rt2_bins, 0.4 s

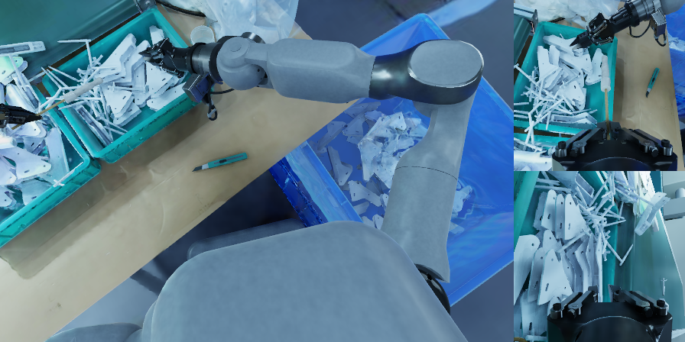R 625 129 113, 54 71 -45, 35 31 89, 15. L 448 314 253, 12 -52 -85, -84 -51 19, 4. Camera 109 -25 857, 23 -6 -97, -23 -97 0

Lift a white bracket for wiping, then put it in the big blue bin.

0 142 145 116 127 124 131 213 129 135 132 129 131 131 255
